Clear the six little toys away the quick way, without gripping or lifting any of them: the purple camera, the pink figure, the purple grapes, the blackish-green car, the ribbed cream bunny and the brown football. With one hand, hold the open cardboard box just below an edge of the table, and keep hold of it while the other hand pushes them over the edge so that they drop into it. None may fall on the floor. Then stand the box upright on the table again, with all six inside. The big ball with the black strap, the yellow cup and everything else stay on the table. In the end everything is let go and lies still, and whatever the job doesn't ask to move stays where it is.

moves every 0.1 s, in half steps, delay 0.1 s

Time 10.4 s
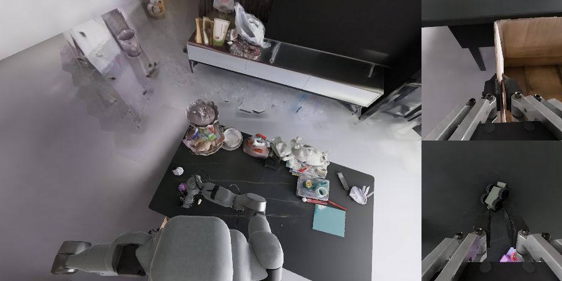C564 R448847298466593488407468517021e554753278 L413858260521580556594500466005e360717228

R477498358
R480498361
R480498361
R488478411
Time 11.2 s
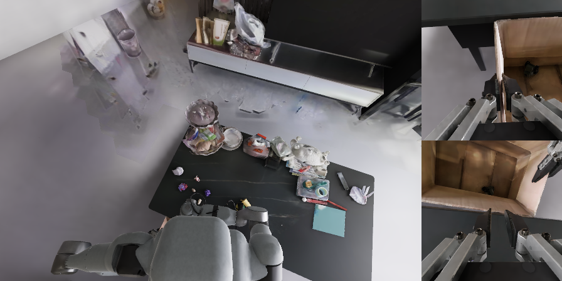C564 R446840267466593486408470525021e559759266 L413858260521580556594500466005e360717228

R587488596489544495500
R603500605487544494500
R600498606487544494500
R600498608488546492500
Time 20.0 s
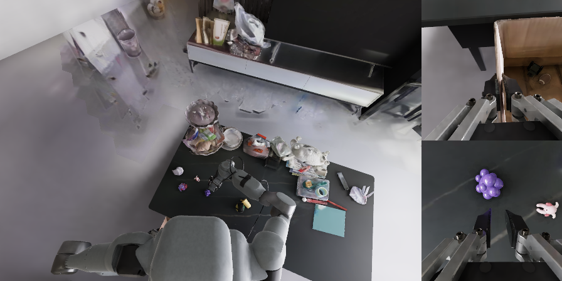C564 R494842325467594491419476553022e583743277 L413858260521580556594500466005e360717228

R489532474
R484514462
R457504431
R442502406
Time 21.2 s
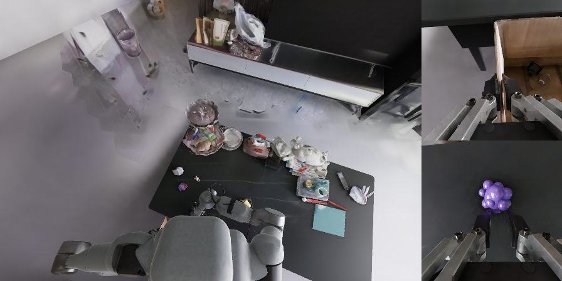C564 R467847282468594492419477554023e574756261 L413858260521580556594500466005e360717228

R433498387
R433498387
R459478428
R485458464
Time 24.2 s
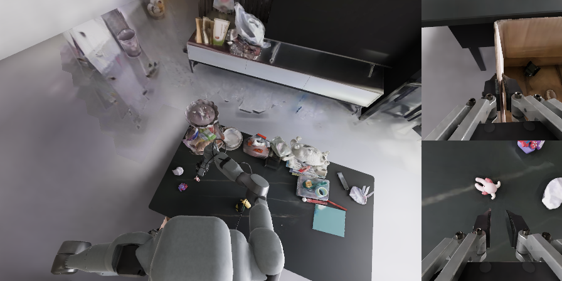C564 R472840350466593489410471531021e553736298 L413858260521580556594500466005e360717228

R504556487
R499534475e498500501
R493514460e519498499
R484502435
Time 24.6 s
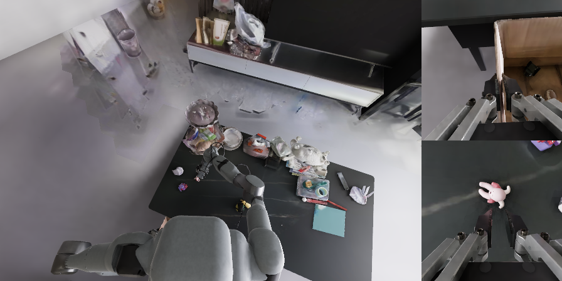C564 R472848347466593488410471532019e550738297 L413858260521580556594500466005e360717228

R468498409
R459502384
R459500384
R462498387
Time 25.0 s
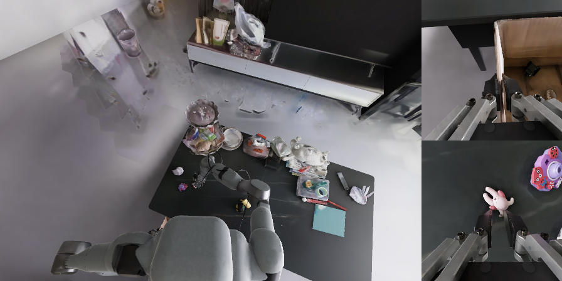C564 R467848331467594489410472533019e558741293 L413858260521580556594500466005e360717228

R464498387
R464500387
R464500387
R464500387
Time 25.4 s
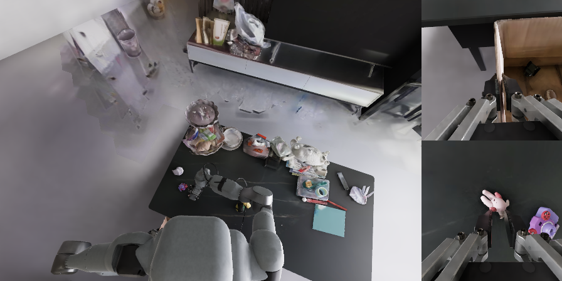C564 R460848311467594489410472532019e561746286 L413858260521580556594500466005e360717228

R466500388
R468500389
R468500389
R466498388
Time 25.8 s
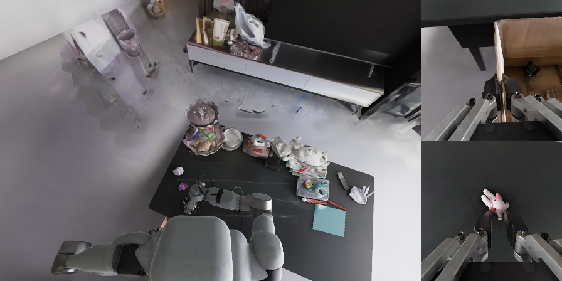C564 R453848291467594489410472532019e561751279 L413858260521580556594500466005e360717228

R462496387
R462496387e479532450
R465498386e478532446
R477474422
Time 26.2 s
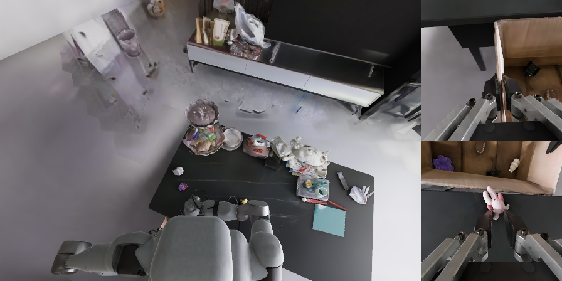C564 R447849270467594489409472532019e559756272 L413858260521580556594500466005e360717228

R489450466
R495442532505496504500
R498446572508492507500
R501466617510492507500
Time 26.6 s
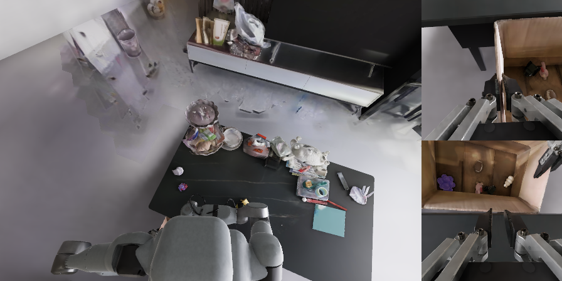C564 R444840267466593489409470529019e559756272 L413858260521580556594500466005e360717228

R503486640510492507500
R507500656509494505500
R510502659509494505500e490474543
R506500658509494505500e482474541
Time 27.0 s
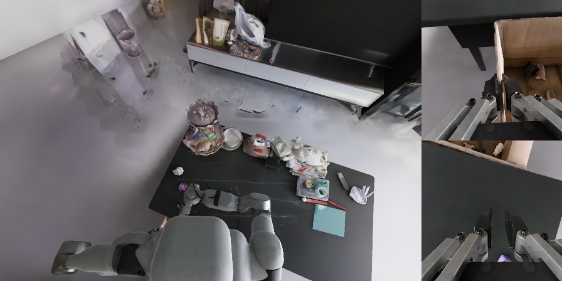C564 R445837293461592491409464520019e559750281 L413858260521580556594500466005e360717228

R505500656509496505500
R503500653509496505500
R506500650509494505500
R508500615505496504500
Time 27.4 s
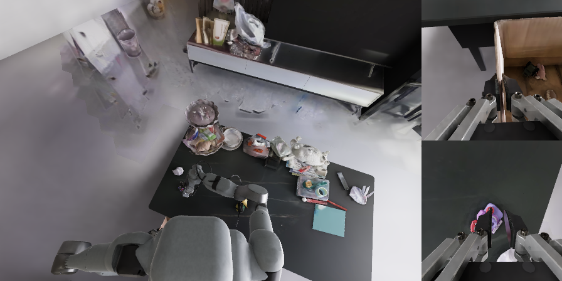C564 R444837322457590494410458512019e554744290 L413858260521580556594500466005e360717228

R510502586504500501500
R505504541
R502500515
hold
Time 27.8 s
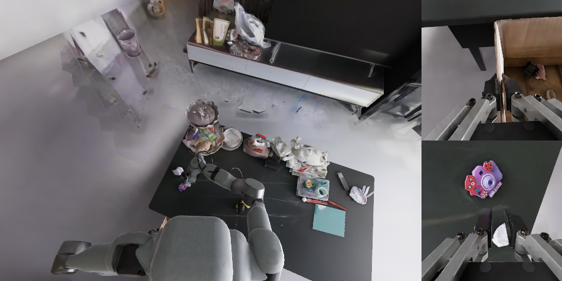C564 R446837336456590496410457510019e550740295 L413858260521580556594500466005e360717228

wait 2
R496522501500498500506
R494546500500498500506
R500558494500500500505
R507558490
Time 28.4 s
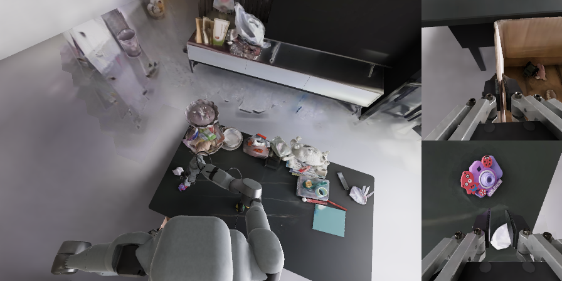C564 R444841337455589497411455509024e547741295 L413858260521580556594500466005e360717228

R505536474e498500499
R499516460e513500500
R496502428
R492500400
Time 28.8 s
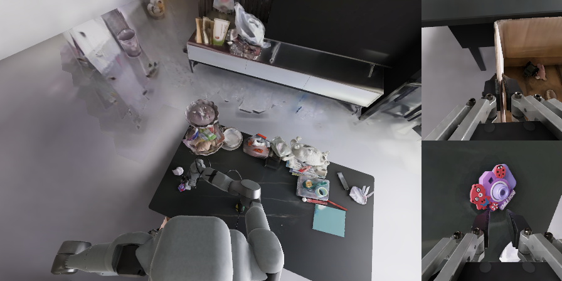C564 R445847332456590497411456510025e548742293 L413858260521580556594500466005e360717228

R484504375
R482502374
R487500380
R490500378
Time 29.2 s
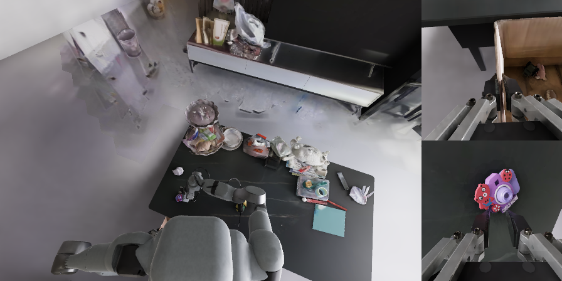C564 R442847311456590497411456510025e554747287 L413858260521580556594500466005e360717228

R488500378
R488500378
R488500378
R490500378e506534443
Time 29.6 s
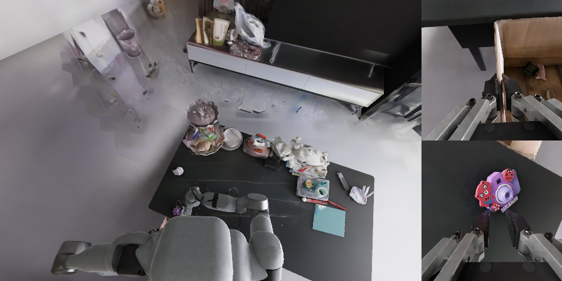C564 R440847290455589498411456510025e558752279 L413858260521580556594500466005e360717228

R490500378e503534438
R490500378
R495476424
R499452462
